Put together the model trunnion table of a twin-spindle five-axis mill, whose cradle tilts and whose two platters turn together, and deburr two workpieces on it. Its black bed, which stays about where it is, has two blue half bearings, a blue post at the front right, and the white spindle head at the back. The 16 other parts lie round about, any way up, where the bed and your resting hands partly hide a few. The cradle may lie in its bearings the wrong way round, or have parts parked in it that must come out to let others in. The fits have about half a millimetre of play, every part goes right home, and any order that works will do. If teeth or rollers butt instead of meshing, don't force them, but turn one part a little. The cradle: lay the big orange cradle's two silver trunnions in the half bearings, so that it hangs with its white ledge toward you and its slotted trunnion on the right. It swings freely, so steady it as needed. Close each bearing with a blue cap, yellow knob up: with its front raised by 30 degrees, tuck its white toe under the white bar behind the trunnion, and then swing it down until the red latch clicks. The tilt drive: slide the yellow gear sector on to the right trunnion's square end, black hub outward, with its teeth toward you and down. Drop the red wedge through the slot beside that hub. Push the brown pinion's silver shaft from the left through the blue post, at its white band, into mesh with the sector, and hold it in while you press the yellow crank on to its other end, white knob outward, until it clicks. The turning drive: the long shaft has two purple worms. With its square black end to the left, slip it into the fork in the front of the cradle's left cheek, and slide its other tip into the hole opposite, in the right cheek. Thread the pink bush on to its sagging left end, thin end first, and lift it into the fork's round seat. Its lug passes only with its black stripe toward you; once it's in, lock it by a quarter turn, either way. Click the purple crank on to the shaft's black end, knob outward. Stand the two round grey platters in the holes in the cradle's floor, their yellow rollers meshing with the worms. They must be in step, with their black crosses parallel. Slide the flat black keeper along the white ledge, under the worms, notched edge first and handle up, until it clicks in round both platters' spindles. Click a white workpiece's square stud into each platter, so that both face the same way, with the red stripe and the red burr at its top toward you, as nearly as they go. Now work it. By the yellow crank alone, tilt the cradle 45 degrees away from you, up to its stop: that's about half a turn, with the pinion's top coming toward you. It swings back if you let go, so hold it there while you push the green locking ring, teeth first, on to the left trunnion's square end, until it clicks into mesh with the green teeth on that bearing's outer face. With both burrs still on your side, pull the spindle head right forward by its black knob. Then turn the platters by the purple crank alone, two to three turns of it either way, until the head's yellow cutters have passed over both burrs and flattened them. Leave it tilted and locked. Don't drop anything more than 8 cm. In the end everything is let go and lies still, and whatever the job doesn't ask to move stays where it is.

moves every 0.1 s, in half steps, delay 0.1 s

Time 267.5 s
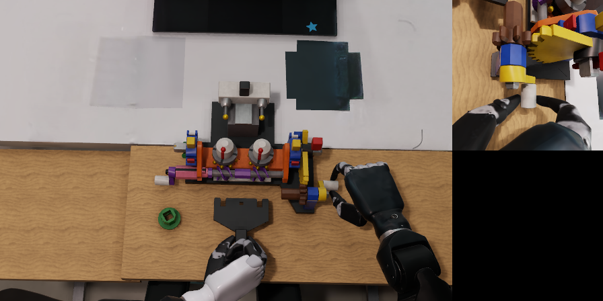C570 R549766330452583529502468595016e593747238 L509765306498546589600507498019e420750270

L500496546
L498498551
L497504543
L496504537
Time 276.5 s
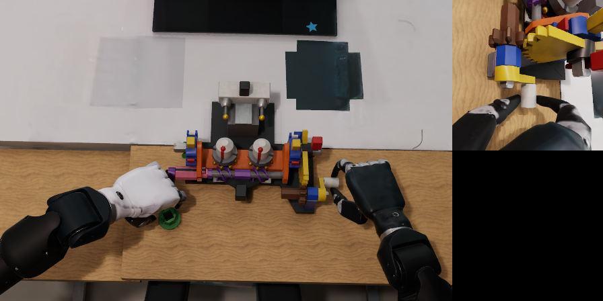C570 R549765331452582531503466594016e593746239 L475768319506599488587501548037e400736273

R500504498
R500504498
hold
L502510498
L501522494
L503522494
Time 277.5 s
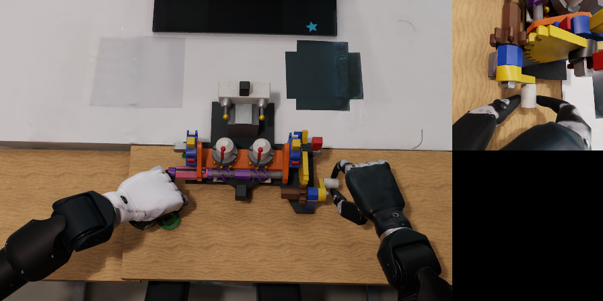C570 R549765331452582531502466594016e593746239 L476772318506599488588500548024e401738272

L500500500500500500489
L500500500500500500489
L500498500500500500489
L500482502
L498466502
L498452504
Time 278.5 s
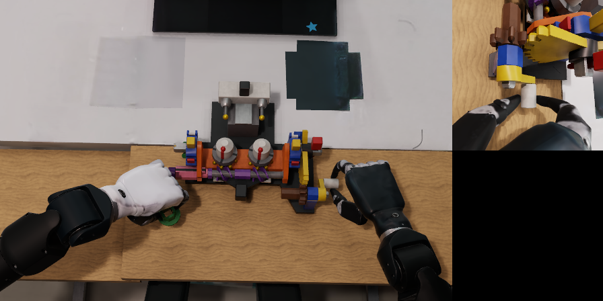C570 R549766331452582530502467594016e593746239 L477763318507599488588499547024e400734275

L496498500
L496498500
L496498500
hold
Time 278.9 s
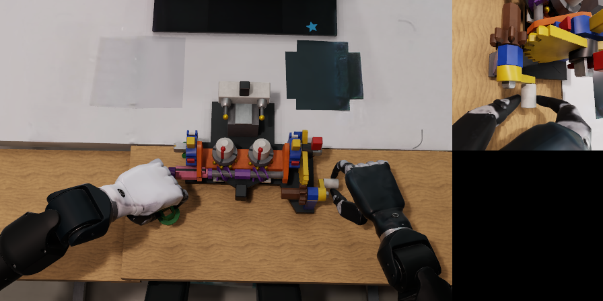C570 R549766331452582530502467594016e593746239 L477763318507599488588500547024e400734274

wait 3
R501490506 L456494503476476485490
R501480512 L414486508454456469490
R502472516504500500490 L397490529448440466490
R502460520508502499490 L413496533447440464490
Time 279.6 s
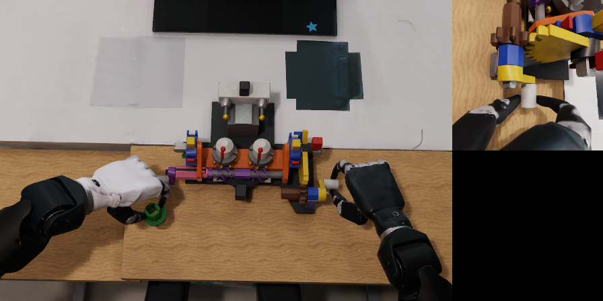C570 R549766331452583529502468595016e593746239 L468760319524592470578500562024e395733271

R502456516508502501490 L444498537447442462490
R499454512506500501490 L461500543445442462490
R500458502 L476500547445444460490
R500460496 L485500546447446460490
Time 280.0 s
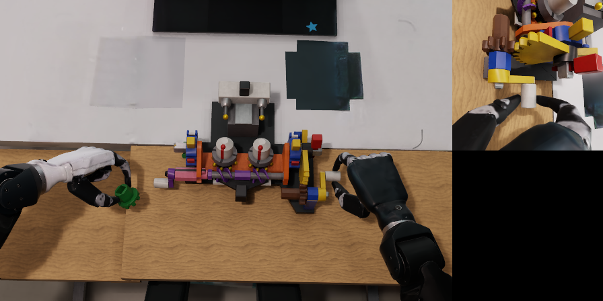C570 R549760333452582531502466594016e594745241 L457758327561566456549512586024e392734267

R499466488502498500490e498504496 L493502545445444460490
R498472482500498500490e495508493 L497500545445444460490
R500478480 L506500548447444460490
R499484476500502500490 L492510549444446472490
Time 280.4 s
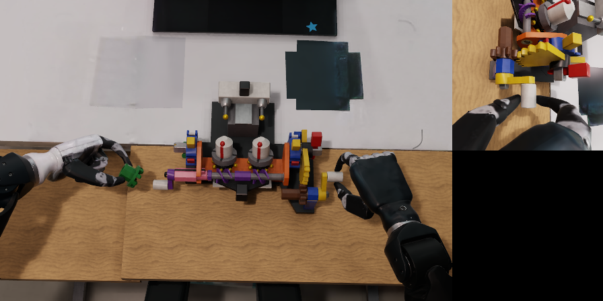C570 R549754330452583530501466594016e595745240 L459756335592523467523537590024e393733269

R499490472 L508510549447448474490
R498494470498500498490 L535506542450452472490
R500502468e487518473 L548506528463464478490
R500506468e482524470 L553504520476476485490
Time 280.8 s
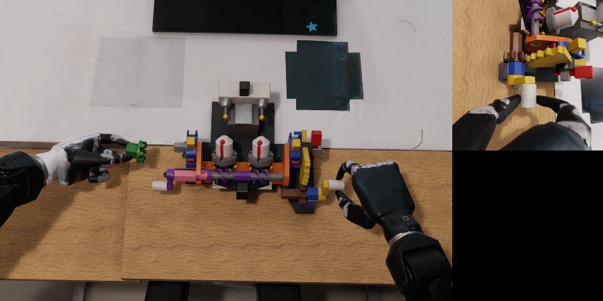C570 R549752325453583530501467594016e595745237 L460757344600495500503566575024e390723274

R500514470 L555500507489490491490
R500518470 L553500502
R502514480 L532498500e510488517
R501512488e490510487 L514500500e501484512
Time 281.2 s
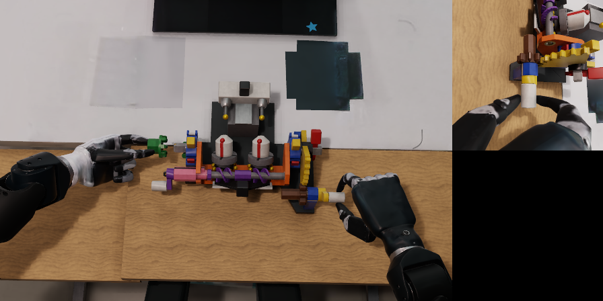C570 R549753321453583531501466594016e593748233 L470758346599490508502572569024e395725277

R501512490e491508491
R501512492 L497500504
R501512492 L497498504
R501512492 L498500504
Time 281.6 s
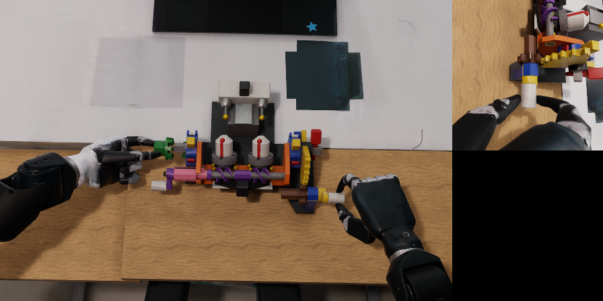C570 R548753321453582531502465594016e592749232 L471758345599490506503572569024e395724278

R501512492 L498500504
R501512492
R501512492
R503512492
R501512492
R503510494496502498490
R505508495
R505508495 L504502500
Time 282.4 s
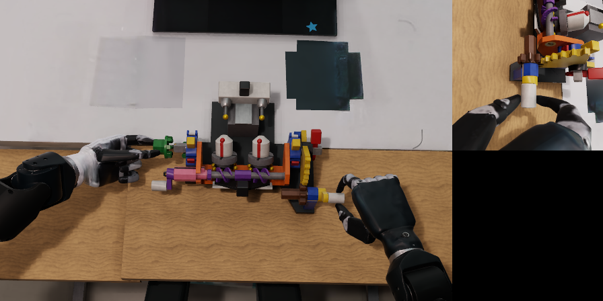C570 R548753321453582531502465594016e592749232 L471758346599490507502572570024e395723279

R505510495 L508502497504500502490e495476513
R505510495e485510494 L510500497e496468517
R505510495e483512494 L509500495500504504490
R505508495 L508496499
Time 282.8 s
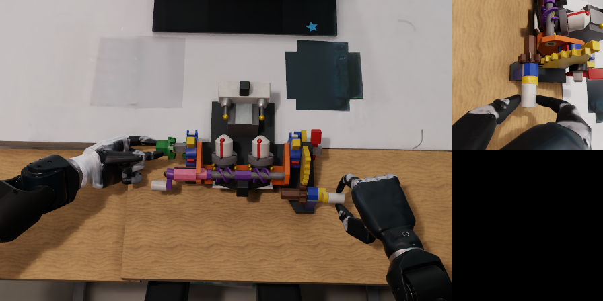C570 R548753321453583531502466594016e591750232 L472759345599491507501571571024e395721280

R505510495 L510496501
R505510495 L512498499e504480514
R505510495 L514500496e502476516
R505510495 L510498497
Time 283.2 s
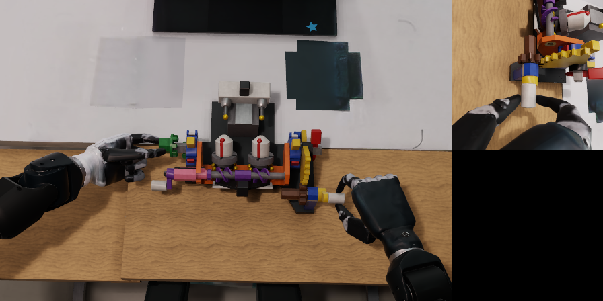C570 R548753321453582531502466594016e590751232 L474758346599491508501571571024e395718282

R505510495 L508494497
R505510495 L506496497
R505510495 L505496495
R505508495 L504496498
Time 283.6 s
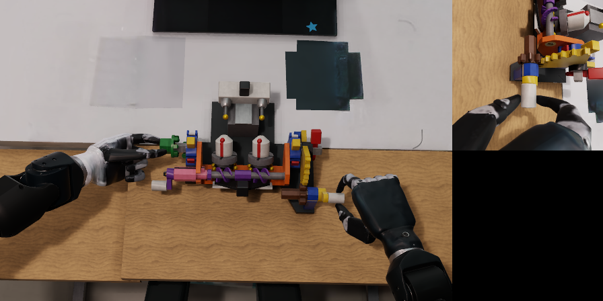C570 R548753321453582531502466594016e590751232 L474758346599492508500571571024e395717283

R505510495 L506496497
R505510495 L504498498
R505510495
R505508495
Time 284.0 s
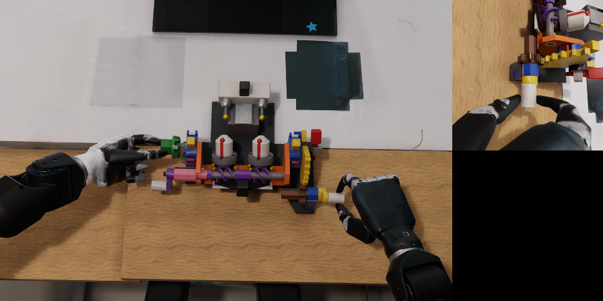C570 R548753321453582531502466594016e590751232 L474758346599492507501571571024e395716283

R505510495
R505510495 L506500499
R505510495 L512502499502500500490
R505510495 L516500496
R505510495 L520496498502502498490
R505508495 L518496498e508486513
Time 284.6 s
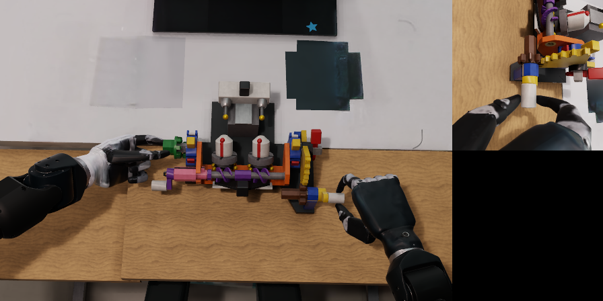C570 R548753321453582531502466594016e590751232 L475758346599492508500570571024e396716284

R505510495 L516494496500504498490e506482515
R505510495 L518490496
R505510495 L517492494
R505510495 L513494494
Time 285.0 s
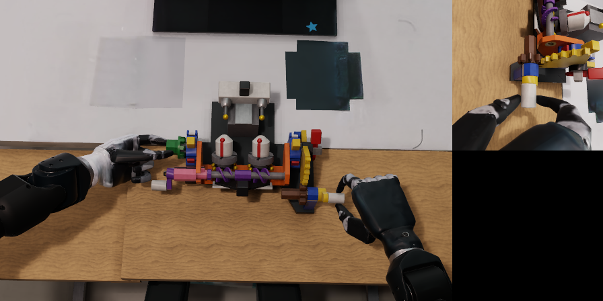C570 R548753320453582531502466594016e590751232 L477758346599492507500570571024e397715285

R505508495 L513494494
R505510495 L513494494
R505510495 L513494494
R505510495 L513494494
R505510495 L512494497
R505510495 L509494495
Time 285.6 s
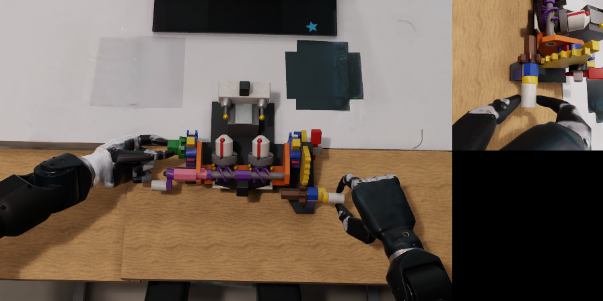C570 R548753320453582531502466594016e590751232 L477758346599492507500570571024e397715285

R505510495 L510496497
R505510495 L504498500
R505510495 L500500500500500500490
R505510495 L500498500500500502523
R505510495 L500498500500500502523
R505510495 L500498500500500500514
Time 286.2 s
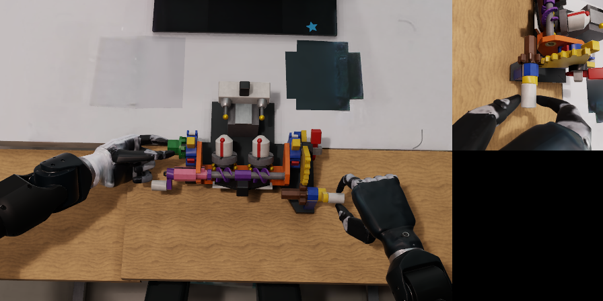C570 R548753320453582531502466594016e590751232 L478757345599492506501570571030e397715285

R505510495 L491506505
R505510495 L492506503
R505510495 L492506503
R502506498 L492506503
R500500500500500500490 L494504503
R500502500500500500523 L496502502e501488506
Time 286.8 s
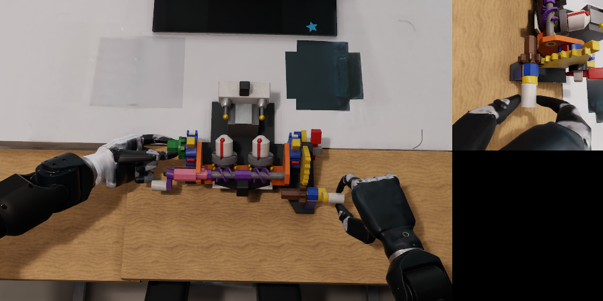C570 R548753320453583531502466594016e590751232 L478757345599492506502570571036e397714286

R500502500500500500523 Le501488506
R500502500500500500515
R506502501500502500505
R508502503
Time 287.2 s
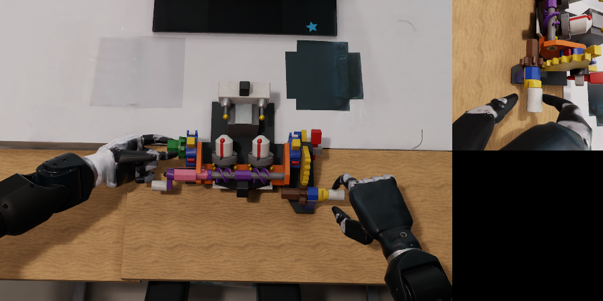C570 R547753320452582530500466594029e590751232 L478757345599492506501570571036e397714286

R508502503
R506500501
R518480498 L478502499
R528460497500502498500 L457504497
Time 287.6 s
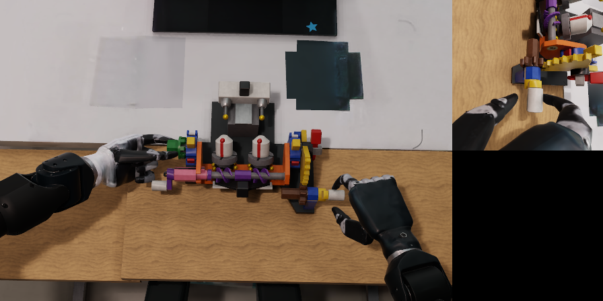C570 R547752320452582530500466594029e590750232 L478757345599491506502570571036e397713286

R518440514498504496500e507484541 L443508493505502507500
R498428534496502497500e491480574 L444512485512504513500
R462416567496500500500 L459506463531514526500
R438412588492500501500 L473498443549522536500
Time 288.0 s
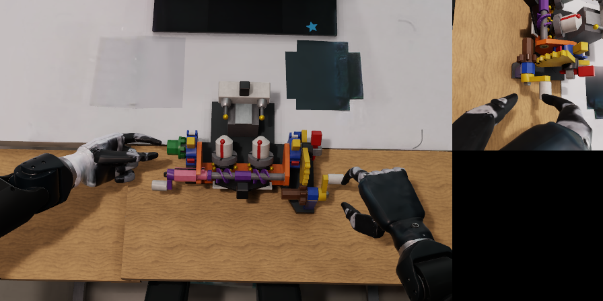C570 R549745322453585525502473596029e590747240 L469756344600497502500564577036e392710283

R418426603490498501500 L484496437549524536496
R411440610490498501500 L489498441542522533500
R407462610486498502500 L503512457524512519500
R405472610484498502500 L517524474509504507500
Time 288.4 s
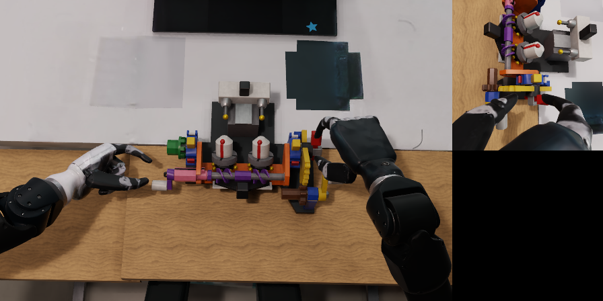C570 R536736340453587516502483599029e580738264 L467755334597522490502536593036e386706279

R404486608484498500500e395434599 L512524486
R406492608484498500500e390426588 L509514491
R407508596484498502500 L503506496
R416516585488498501500 L502504498
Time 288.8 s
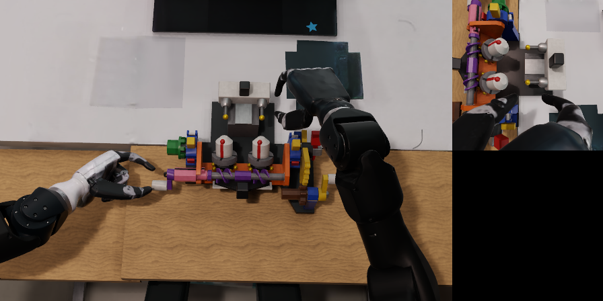C570 R521739360453588504503497600029e563728281 L468758332596524489502534594036e386707278

R437522548492498501500 L502504498
R456524519 L502504498
R477512507
R490504501
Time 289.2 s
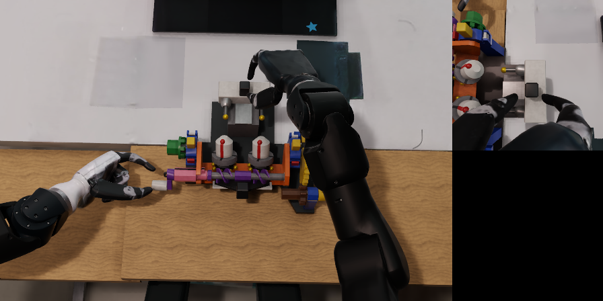C570 R511744368452588499502503600029e552720287 L468758331596524490502534594036e386707278

R496494502
R498494504
R498496502
R498494502
R498496502
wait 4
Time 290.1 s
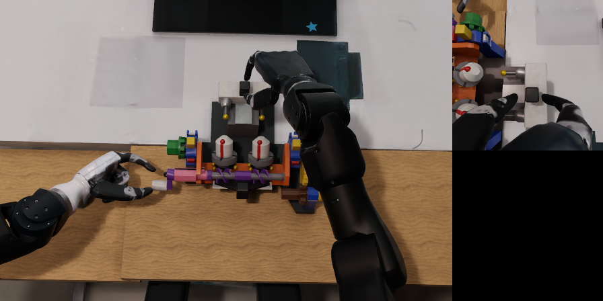C570 R511744368452588499502502600029e551720287 L468758331596524490502534594036e386708278

hold
R496506502
R492514503
R490514501
R490512503
R494506503500500500468
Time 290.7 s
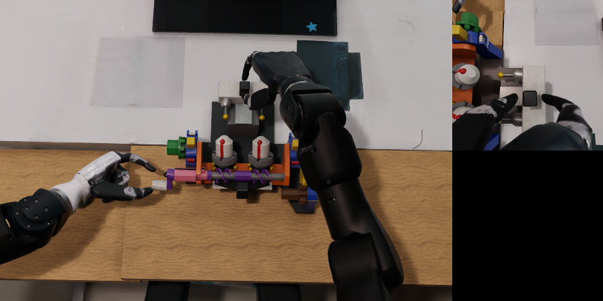C570 R509746369452588499502502600029e550720287 L468758331596524490502534594036e386708278

R498502500500500500468
R500500500500500500489
R500502498500500500489
R500502498500500500489
R499506492
R496508486498498500490
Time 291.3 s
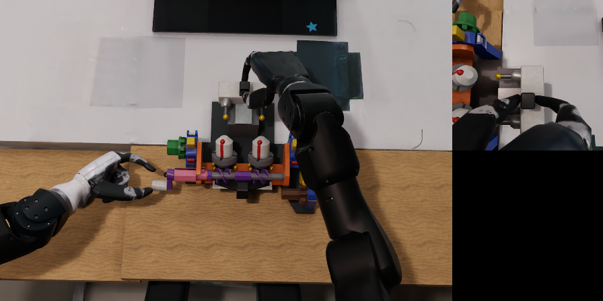C570 R509747369452588500503502600016e549720287 L468758331596524490502534594036e386708278

R496508480
R497510476494498501490
R497510472494498501490
R498510470494498501490
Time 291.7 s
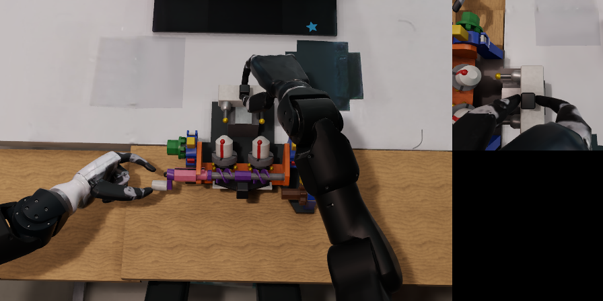C570 R509747367452588500503501600016e550723286 L468758331596524490502534594036e386708278

R498510468
R496510470494496501490e496526484
R497510476494496501490e492522487
R495512476494498503490
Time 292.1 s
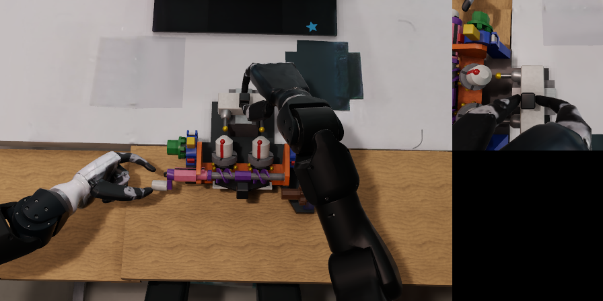C570 R509747363453588500502502600016e551726284 L468758331596524490502534594036e386708278

R495512476
R495512476
R495512478
R495512478494498501490
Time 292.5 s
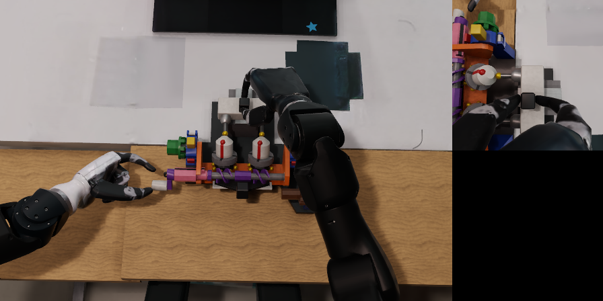C570 R509747361453588500502501600016e550728282 L468758331596524490502534594036e386708278

R496512480494498501490
R496512484494498501490
R496512486494496501490
R494512487494496501490
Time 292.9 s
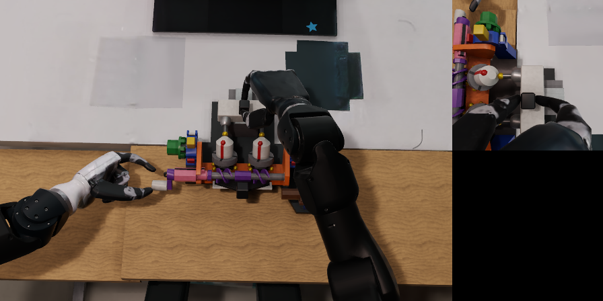C570 R509747360453588500502501600016e550729282 L468758331596524490502534594036e386708278

R496512486494498501490
R496512486494498501490
R496512486494498501490
R496512486494496503490
R497506492496498500490
R498502498500500500490
R498502498498500500523
R498502498498500500523
R498504496498498500515
R500504496498498500505
hold
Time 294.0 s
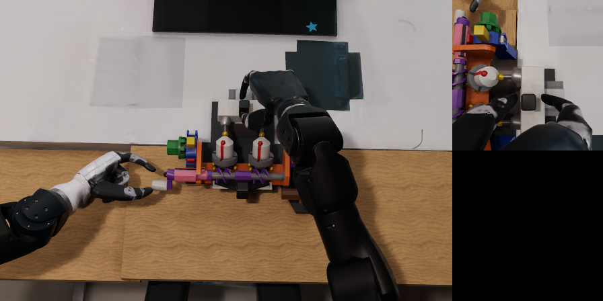C570 R508747360453588500502501600029e550729282 L468758331596524490502534594036e386708278

R502504498
hold
R514480498 L508512497
R526456497500502500500 L515526494
R552444494 L517528494
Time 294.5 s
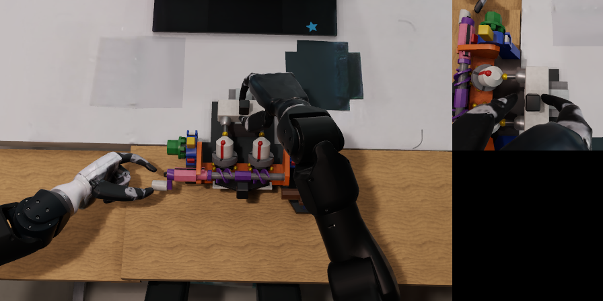C570 R509746359453588497501504600029e552729282 L469759331597524490502533594036e387708278

R571446487506502499500 L512524499
R605466469 L506512501
R631484452 L502506502
R646496444 L498502502500500502465
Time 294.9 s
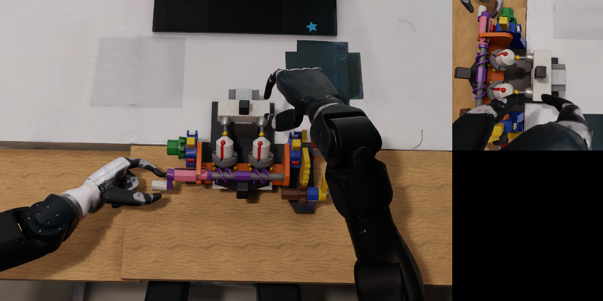C570 R522736354452588499500501600029e562729280 L472763330597524489502534594036e389711279

R652500441498506498500 L498502502500500502465
R650498440500506496500 L498502502500500500489
R650496440500506496500e634488429 L498502500500500500489
R650496438500504496500e637476421 L500500500500500500489
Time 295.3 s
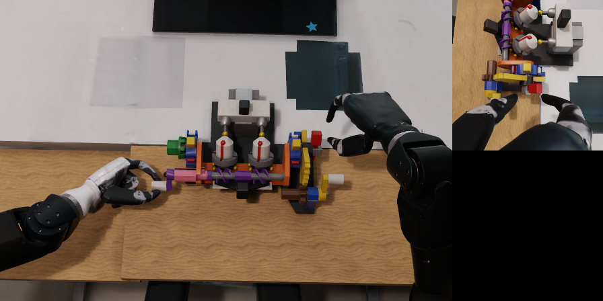C570 R546734342451587499500501600029e581731271 L472763330596524489502534594016e389712279

R660498440499508494500
R608500463501508494500
R551504486502506496500e537488471
R508504497e515492490
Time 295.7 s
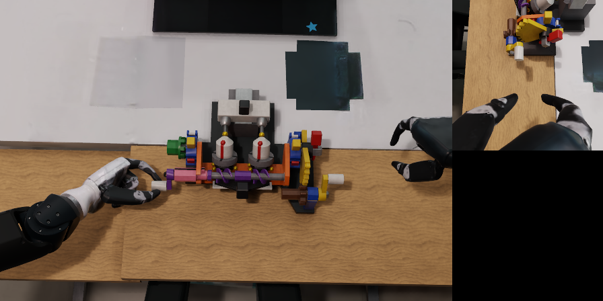C570 R568733333453588500502501600029e600728259 L472763330596524489502534594016e389712279

hold
R504498502
R502498502
hold
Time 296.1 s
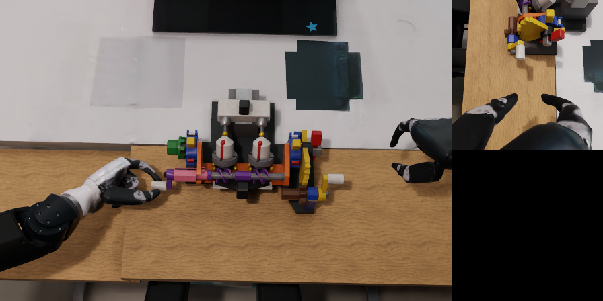C570 R568733333453588500502501600029e601727258 L472763330596524489502534594016e389712279

hold
hold
hold
hold
L495506513500498502490
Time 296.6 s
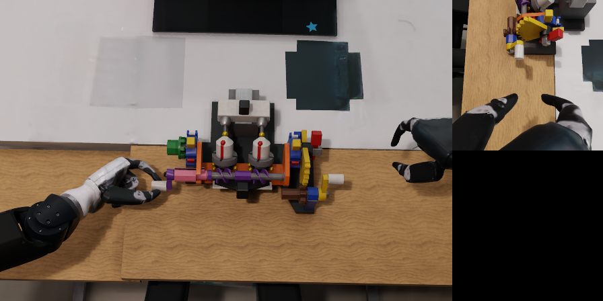C570 R569733333453588500502501600029e601727258 L472763330596524489502534594016e389712279

L491512527502496504490
L493504539504496502490
L495496543
L501484542504498498490
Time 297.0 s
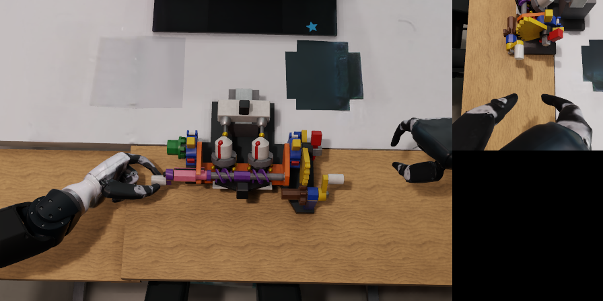C570 R569733333453588500502501600029e601727258 L471765334596525490501534594016e390712280

L503476544
L504466534504500498490
L505460528504502498490
L507458509500502498490
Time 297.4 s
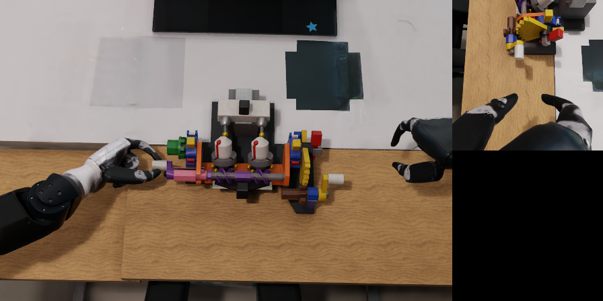C570 R569733333453588500502501600029e601727258 L472762340597524490501533594016e392711283

L508452499
L508460483500504500490
L506474469498504500490
L501490462496504500490e482498484
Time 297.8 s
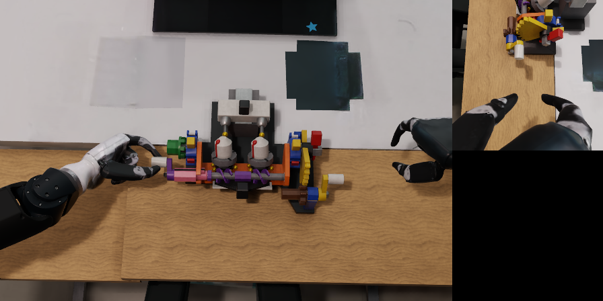C570 R569733333453588500502501600029e601727258 L472756339596524490502534594016e390707283

L501502456494504503490e484504482
L497516456
L495526456496500502490
L492540465497498504490
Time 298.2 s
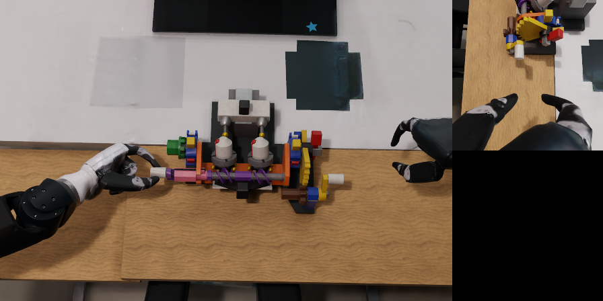C570 R569733333453588500502501600029e601727258 L472754333596524489503534594016e388707280

L489548475497498504490
L489546495498496502490
L491542509500496502490
L493532525502496502490
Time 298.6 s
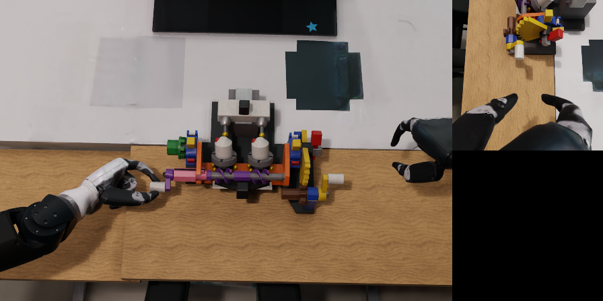C570 R569733333453588500502501600029e601727258 L471761329596525489501535594016e387711278

L494518537504496500490
L497504543506498497490
L499494544506498497490
L501484544
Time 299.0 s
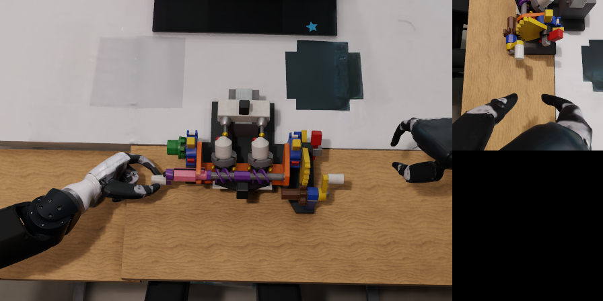C570 R569733333453588500502501600029e601727258 L471765334597524490501534594016e390714280

L505476542504500500490
L506464532
L507460523502502498490
L507458507e494486501
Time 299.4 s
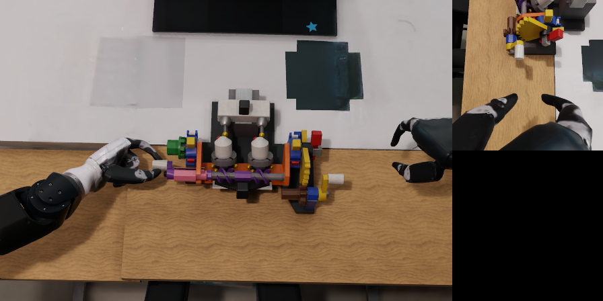C570 R569733333453588500502501600029e601727258 L472762340596524490502533594016e392712282

L508452497500502498490e490484497
L508462479498502498490
L506478465496504498490
L501494460496504500490
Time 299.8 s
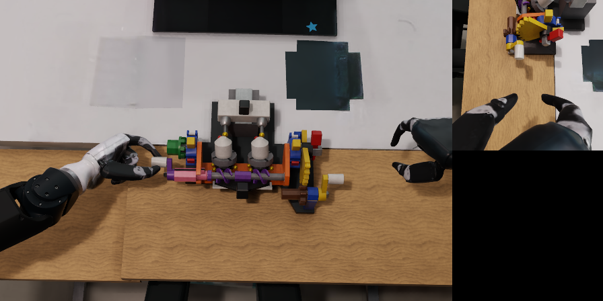C570 R569733333453588500502501600029e601727258 L472756338596524489502534594016e390710281

L499506456496502502490
L497518456497500504490
L495528456495502505490
L492542465495500505490
